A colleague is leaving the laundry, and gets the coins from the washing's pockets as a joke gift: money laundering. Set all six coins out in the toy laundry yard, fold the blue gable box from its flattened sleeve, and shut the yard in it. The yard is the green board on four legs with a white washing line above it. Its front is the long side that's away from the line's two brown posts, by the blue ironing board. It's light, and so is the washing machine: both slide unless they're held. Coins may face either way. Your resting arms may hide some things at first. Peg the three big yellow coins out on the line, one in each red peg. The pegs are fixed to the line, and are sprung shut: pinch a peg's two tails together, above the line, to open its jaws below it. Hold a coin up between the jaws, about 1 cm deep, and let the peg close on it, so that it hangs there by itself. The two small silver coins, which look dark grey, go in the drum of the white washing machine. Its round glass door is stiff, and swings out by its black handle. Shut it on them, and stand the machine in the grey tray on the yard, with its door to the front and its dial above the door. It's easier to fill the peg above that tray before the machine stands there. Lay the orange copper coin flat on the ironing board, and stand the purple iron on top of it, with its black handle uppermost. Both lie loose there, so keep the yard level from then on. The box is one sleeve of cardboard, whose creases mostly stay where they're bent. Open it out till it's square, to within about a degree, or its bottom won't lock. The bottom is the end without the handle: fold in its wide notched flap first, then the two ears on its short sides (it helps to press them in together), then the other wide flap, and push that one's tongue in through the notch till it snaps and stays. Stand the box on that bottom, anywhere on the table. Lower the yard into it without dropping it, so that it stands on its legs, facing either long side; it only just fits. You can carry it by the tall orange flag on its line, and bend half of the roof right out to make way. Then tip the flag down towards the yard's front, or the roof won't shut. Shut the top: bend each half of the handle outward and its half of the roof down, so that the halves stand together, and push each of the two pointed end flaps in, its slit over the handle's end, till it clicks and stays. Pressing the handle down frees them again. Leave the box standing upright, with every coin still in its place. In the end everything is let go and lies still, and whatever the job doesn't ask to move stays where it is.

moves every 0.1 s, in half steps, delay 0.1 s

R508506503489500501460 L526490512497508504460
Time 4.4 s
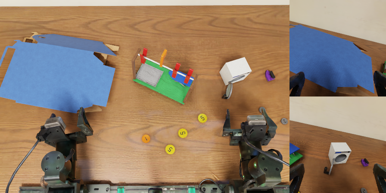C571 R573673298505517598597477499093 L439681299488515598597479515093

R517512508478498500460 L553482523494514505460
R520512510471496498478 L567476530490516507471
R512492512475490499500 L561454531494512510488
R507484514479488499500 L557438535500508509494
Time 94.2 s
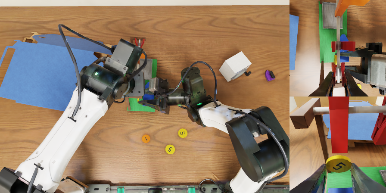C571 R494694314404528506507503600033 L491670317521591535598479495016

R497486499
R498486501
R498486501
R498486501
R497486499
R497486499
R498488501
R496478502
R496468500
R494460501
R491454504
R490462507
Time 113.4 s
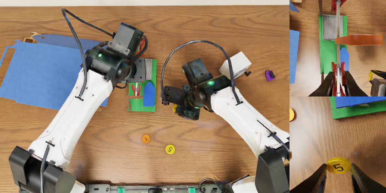C571 R526701308466594504519503598033 L491671327521591535598479496016

R459470513503484563500
R459472513503486563500
R460476510500486562500
R461478507499484563500
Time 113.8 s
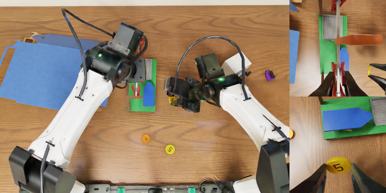C571 R522698314441581508515501599033 L491671327521591535598479496016

R462474509500484562500 L502500504
R465472510501486564500 L502500504
R464468508501486564500
R465468506499486563500
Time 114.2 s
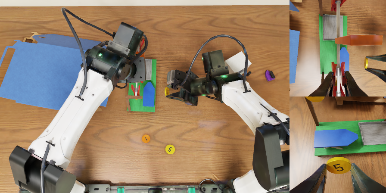C571 R517696322420559509510498599033 L491671327520591535598480496016

R453468504497486563500
R444470504492488563500
R437478488482488546500
R436490468472490529500
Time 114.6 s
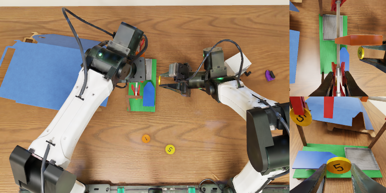C571 R511693330407536512508489599033 L491671327520591535598480496016

R435494462473490517500
R447498468477492511500
R459502473479494508500
R467502478485496505500
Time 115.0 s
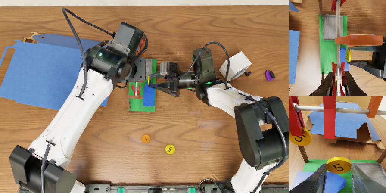C571 R502692328404528507506495600033 L491671327520591535598480496016

R472498482488496503500
R477500484490498502500
R477498489494498501500
R478496491
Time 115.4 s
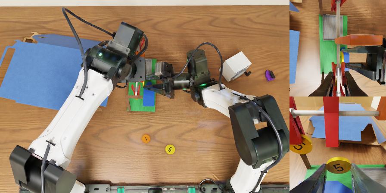C571 R498692327404527505505500600033 L491671327520591535598480496016

R478494491
R480492494
R485488496
R489486496
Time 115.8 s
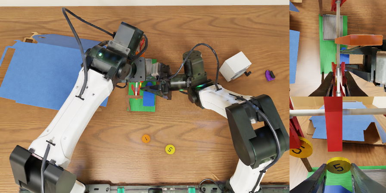C571 R495694326404528505506502600033 L491671327520591535598480496016

R490486498
R490484498503496505500
R492484497503496505500
R491484495
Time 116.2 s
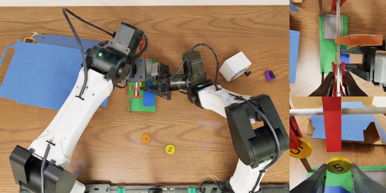C571 R495694327404528505506502600033 L491671327520591535598480496016

R491484495
R491486495
R491486495
R493486494
R493484494
R492484493502496504500
R490484494502496504500
R491484495502496504500
R493484494502496504500
R493484494502496504500
R493484494502496504500
R490484494502496504500
R491484495502496504500
R493484494502496504500
R494484496504496503500
R494484496504496503500
R494484496504496503500
R494484496504496503500
R493484494504496503500
R491476491504496503500
R489466485504496503500
R490468487504496503500
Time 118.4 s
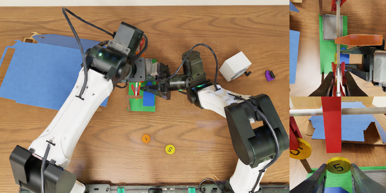C571 R495694326404528505506503600033 L491671328520591535598480496016

R491468491
R497472495504498505500
R498476496504498505500
R501482497504498505500
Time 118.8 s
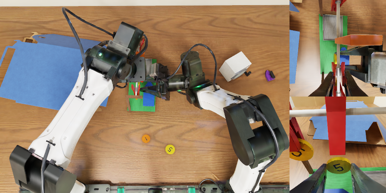C571 R494694326404528504505503600033 L491671328520591535598480496016

R501482497504498505500
R500484496
R500484496
R502486495
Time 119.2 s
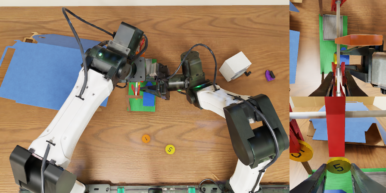C571 R494693326404528504505502600033 L491671328520591535598480496016

R502486495
R502486495
R502486495
R502486495
R502486495
R499486494
R499486494
R501488493
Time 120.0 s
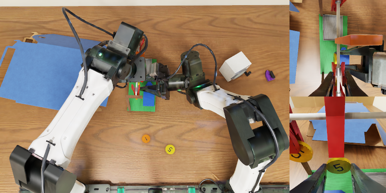C571 R494693326404528505505502600033 L491671328520591535598480496016

R501488493
R501488493
R501488493
R501488493
R501490493
R500492496
R500498496
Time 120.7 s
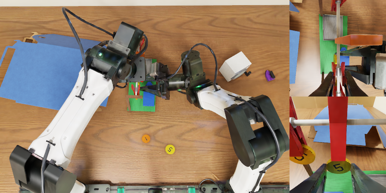C571 R494692326404526504504501600033 L491671328520591535598480496016

hold
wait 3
R501492497
R499482498
R497476499
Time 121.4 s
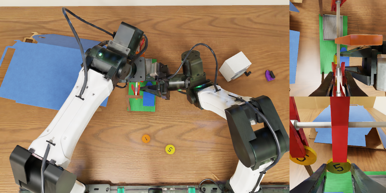C571 R494691326404526504504501600033 L491671328520591535598480496016

R494474501
R495482503
R494488505
R494492505
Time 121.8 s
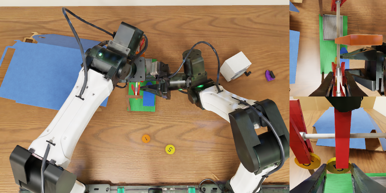C571 R494688325404526504504502600033 L491671328520591535598480496016

R494494505
R494492505
R494492505
R494494505
R494494505
R494494505
R494492505
R494494505
R493492508
R493492508
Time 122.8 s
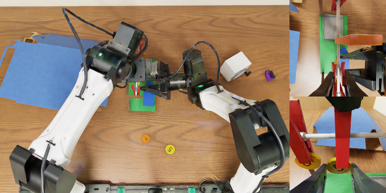C571 R494688325404526504504502600033 L491671328520591535598480496016

R493492508
R493492508
R493492508
R494494505
R496500502
hold
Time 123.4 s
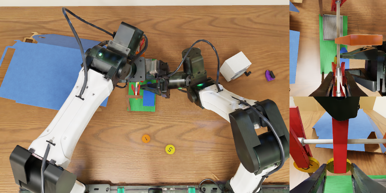C571 R493687325403526504504501600033 L491671328520591535598480496016

hold
hold
L504500500500500500535
L506500499500500500535
L506486499500500500518
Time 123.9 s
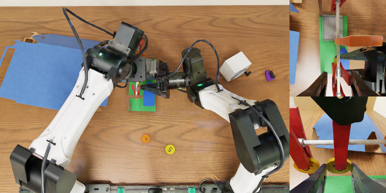C571 R493687325403526503504501600033 L492671328520592535598480496041

L504464498
L504440498
L504426498
L504444500
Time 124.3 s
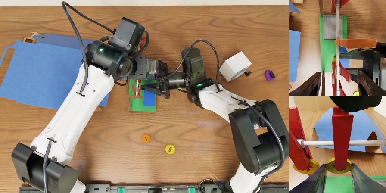C571 R493687325403526503504501600033 L492667328520592534598480497050

L504468498
L500488496
L499492494
L501490493
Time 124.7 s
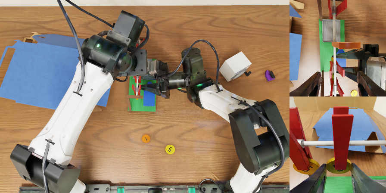C571 R493687325403526503504501600033 L492663329520591535598480496050

L501488493
L499488494
L499488494
L499488494
L499488494
L501488493
L500488496
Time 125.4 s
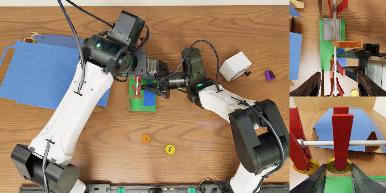C571 R493687325404526504504501600033 L492663329520592535598480496050

L500492496
L500492496
L500492496
L500492496
L500492496
L500492496
L498492496
L499492498
L499492498
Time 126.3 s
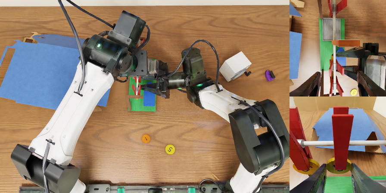C571 R493687325404526504504501600033 L492663328520592534598480497050

L499492498
L499492498
L499492498
L499492498
R500500500500500500514 L505468515513496498500
R500500500500500500506 L510444535521494497500
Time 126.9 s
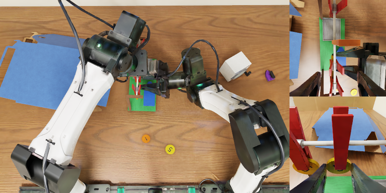C571 R493687326404526504504501600035 L492662328520592535598480497050

L512442539521492499500
L505470557513494500500
R498498496 L502504574
R500498496 L501524581495498504500
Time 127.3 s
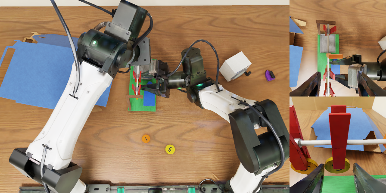C571 R493687326404527505505501600039 L495651335522585547597477496050

R524500495 L492534586498498505500
R548504495 L487534588504500503500
R545500492 L489526565
R558492488506494504500 L489530556508502503500
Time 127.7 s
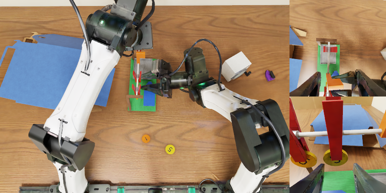C571 R497689327404528506507504600039 L495654348519586548598478499050

R568486476506490504500 L489536552510502502500
R574478478510490506500 L482544546508500503500
R570470465515490495500 L478552524499500507500
R562470449516490482500 L480540509494500507500
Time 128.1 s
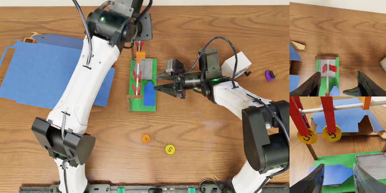C571 R509691326405532505509512599039 L495655356521581555597476498050

R539466451524490471500 L486530502494502507500
R520472464531492463500 L486526502495502504500
R511488462526494457500 L486526502495502504500
R508502456517496452500 L486526502495502504500
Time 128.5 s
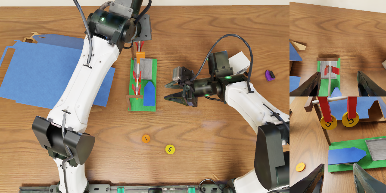C571 R516689316412548502509513599039 L495656357520581555597477498050

R505506454512496450500 L487526502495502504500
R507508455509498449500 L487526502495502504500
R511508457509500449500 L487526502495502504500
R512506459507502450500 L487524502495502504500
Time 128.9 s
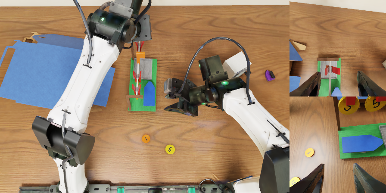C571 R516691307428569499509510599039 L495656357520581555597477498050

R513506458505506449500 L487524502495502504500
R513506458505506449500 L490518502
R513504458505508449500 L492518502
R514502460505508449500 L492518502
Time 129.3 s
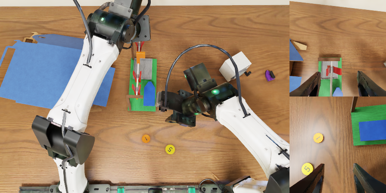C571 R517693297450586497510509599039 L494657357520581555597478497050

R514502460503510450500 L492518502
R515502462504510452500 L492518502
R513504463504510452500 L492518502
R513506463504510452500 L492518502
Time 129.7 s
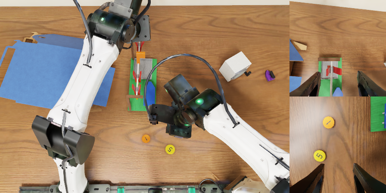C571 R518694288476597495512508599039 L494657357520581555598478497050

R512512461503510450500 L494514501
R514514460502512448500 L498510501
R512518461503512450500 L500506500
R511522462504512452500 L500506500
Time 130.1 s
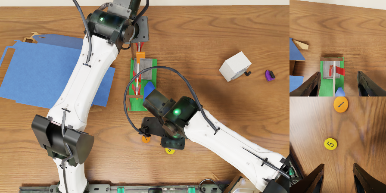C571 R519695280503600493515506599039 L493659357519582554598479497050

R510542473504510463500 L501506502
R507556486504508476500 L501504502
R509558491504506485500
R514558487500504487500
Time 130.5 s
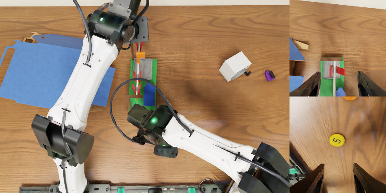C571 R519701276520598493520503598039 L493659357519582554598479497050

R516550483498502487500
R515544484498500490500
R514538487498498492500
R514534487499498494500 L503504501
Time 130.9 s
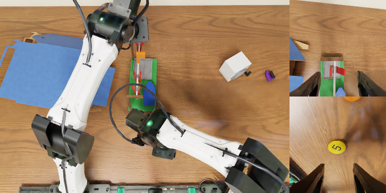C571 R520707275523597493522501598039 L493659357519582554598479497050

R514532487497498495500
R514532487497498495500
R515532489497498495500
R516532486497498493500
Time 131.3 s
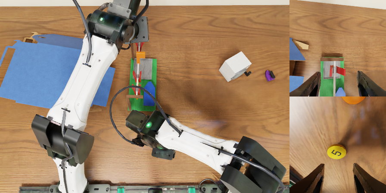C571 R519710275523597494522501598039 L493659357519582554598479497050

R514524487497498493500
R515520489497498495500
R515516489
R515514489
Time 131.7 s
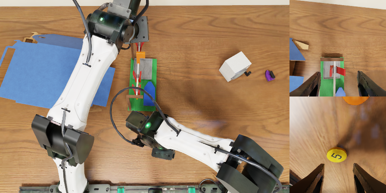C571 R520712275524597494522501598039 L493659357519582554598479497050

R515512489497498495500
R513512490
R513512490
R513512490
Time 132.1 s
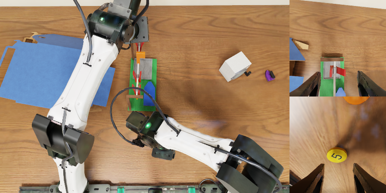C571 R520712275524597494522501598039 L493659357519582554598479497050

R513512490
R513512490
R511510490
R506508493
R503506496
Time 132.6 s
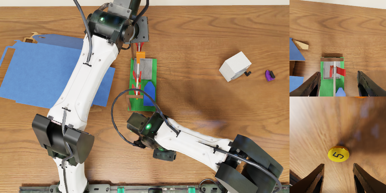C571 R521713274526596493522502598039 L493659357519582554598479497050

R501504497
R503504496
R503504496
R501504497
R502502499
hold
R502510499500500500519 L503518501496500500500
R504516500500500500519 L506532499492502502500
R506520499499500498509 L506540499489502501500
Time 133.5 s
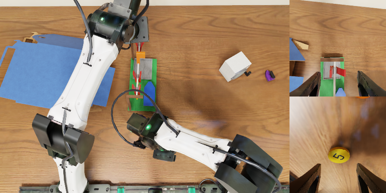C571 R521714274525596493521501598053 L493660357519583553598479498050

R508518498 L507540497489502501500
R506516499 L506536495491504500500
R504514500 L505528496493504499500
R504510500 L505522496493504499500
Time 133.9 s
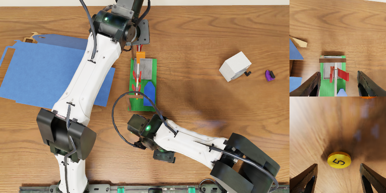C571 R521717274526596493521502598057 L493666357518585550598480498050

R504510500 L503522496493502499500
R504510500 L501524497493502499500
R504512500 L500524496493502499500
R506512499 L500522496493502499500
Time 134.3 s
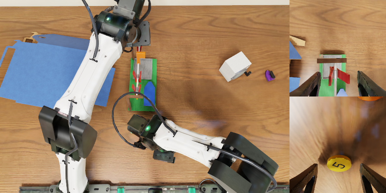C571 R521718274526596493521501598057 L494668357519586547598480498050

R506508499 L498516496
R506506499 L498512496
R504504500 L496508497
R504504500 L496508497
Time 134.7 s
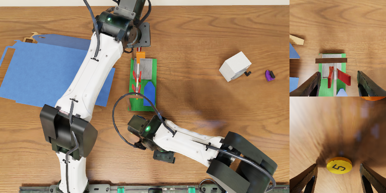C571 R521719274526596493521502598057 L494670357519587546598480498050

R504504500 L496506497
R504504500 L496506497
R504504500 L496506497
R504504500 L496506497
R504504498 L496506497
R504504498 L498506496
R504504498 L499504498
R504504498
R504504498
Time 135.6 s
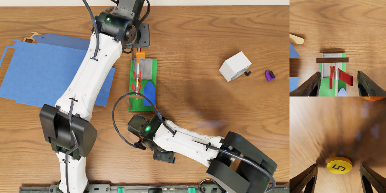C571 R521719274526596493521502598057 L494671357519587545598479498050

R504504500
R504504500500500500495 L497502499500500500495
R504504498500500500495 L496500500500500500495
R503504496500500500490 L495500498500500500490
R503502496498500501490 L496496500502500499490
R503504496497500499490 L495496498500500500490
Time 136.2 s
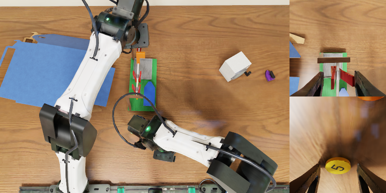C571 R521719274526596494521501598047 L493671357520587545598479498040

R503504496497500499490 L492496497501500502490
R503504496497500499490 L493494499503500501490
R503504496497500499490 L493494499503500501490
R510474498496500502490 L490494498501500502490
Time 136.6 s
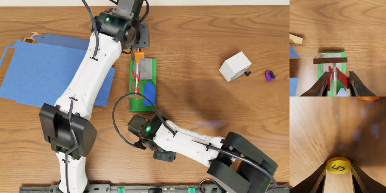C571 R521719274526596494521500598034 L494672357521587544598478497026

R515444499497500504490 L490492498501498502490
R515418504499498507495 L494494496501498502490
R501428511502498513495 L496496495501500502493
R487434537506496531495 L500496496501500502495
